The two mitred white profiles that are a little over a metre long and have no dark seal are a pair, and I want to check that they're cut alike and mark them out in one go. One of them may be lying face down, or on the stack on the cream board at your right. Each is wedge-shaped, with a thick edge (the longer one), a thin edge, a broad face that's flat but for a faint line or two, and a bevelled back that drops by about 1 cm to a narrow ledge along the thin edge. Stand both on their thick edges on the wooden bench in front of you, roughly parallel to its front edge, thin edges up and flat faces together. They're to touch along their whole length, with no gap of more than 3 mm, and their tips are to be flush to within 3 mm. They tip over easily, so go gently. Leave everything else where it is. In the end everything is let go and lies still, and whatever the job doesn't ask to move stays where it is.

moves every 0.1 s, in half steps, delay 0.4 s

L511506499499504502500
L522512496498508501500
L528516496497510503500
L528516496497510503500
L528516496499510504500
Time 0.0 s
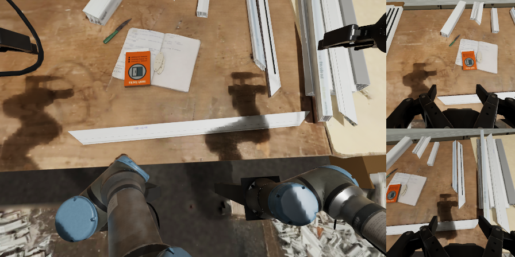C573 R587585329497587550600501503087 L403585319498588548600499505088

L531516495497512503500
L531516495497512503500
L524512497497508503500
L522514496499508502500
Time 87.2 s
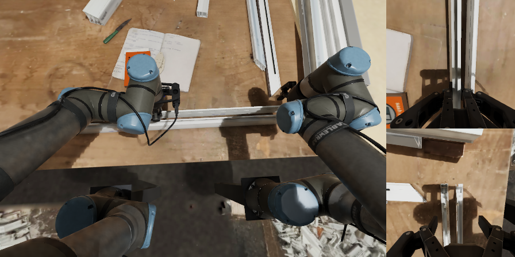C573 R593664318500600500506500400087 L469674317500600500508500400018

L500504500
L498506499
L497508497
L497508497
L499508498
L499508498
L499508498
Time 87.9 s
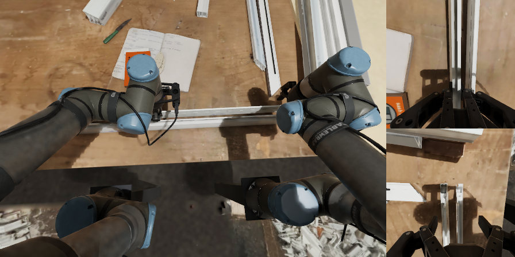C573 R593664318500600500506500400087 L469674317500600501508501400018

L497508497
L499508498
L499508498
L501506498
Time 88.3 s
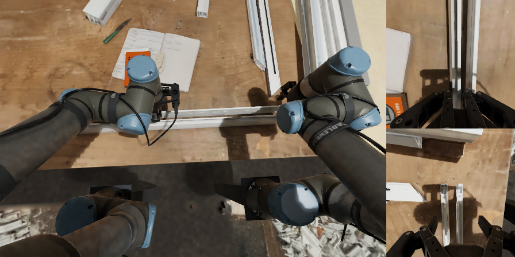C573 R593664318500600500506500400087 L468675317500600501508501400018

L499506498
L501504498
L499504496
L501504496
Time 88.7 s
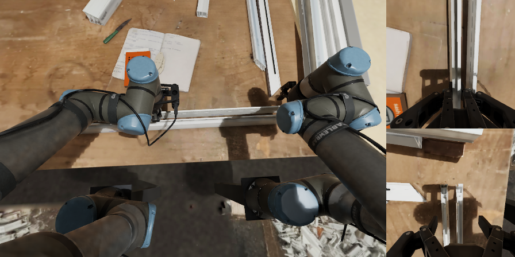C573 R593664318500600500506500400087 L468676317500600501508501400018

L501504498
L501504498
L501504498
L501504498
L501504498
L501504498
L501504498
L501504496
L501504498
hold
L501502498
L501502498
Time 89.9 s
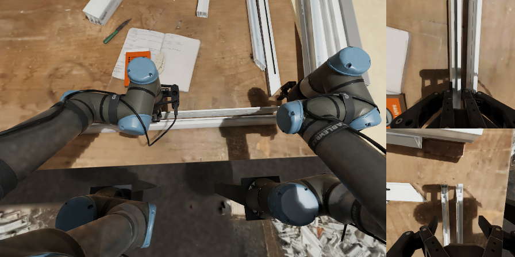C573 R593664318500600500506500400087 L468677317500600500508500400018

hold
L500502500
hold
L501504498
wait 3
L501502498
hold
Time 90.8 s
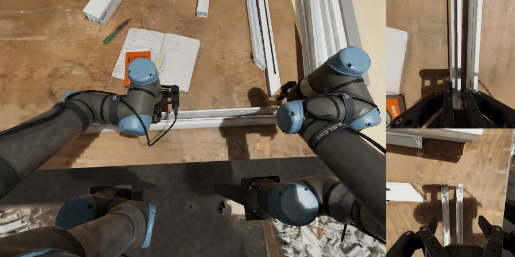C573 R593664318500600500506500400087 L468678317500600500508500400018

L500504500
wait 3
L500500500
L501498498
hold
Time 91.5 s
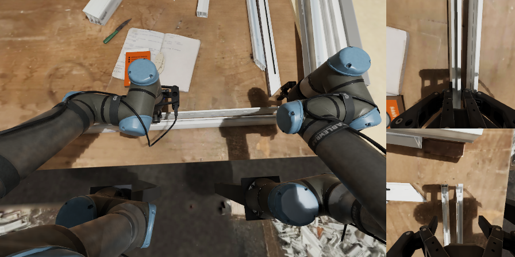C573 R593664318500600500506500400087 L468678317500600500508500400018

L501498498500500500514
L500498500500500500512
L500498500500500500512
L500500500500500500507
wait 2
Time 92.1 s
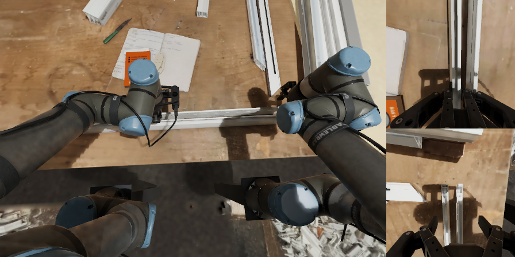C573 R593664318500600500506500400087 L468678317500600500508500400023

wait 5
L500484500
L500468500
L499448502
L499444502
L501458490502500501540
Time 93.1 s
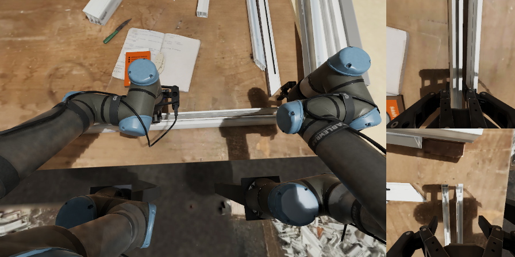C573 R593664318500600500506500400087 L468678317500600500508500400030

L502476480500500500540
L501490469500500500540
L501492477500500500540
L502508486500500500534
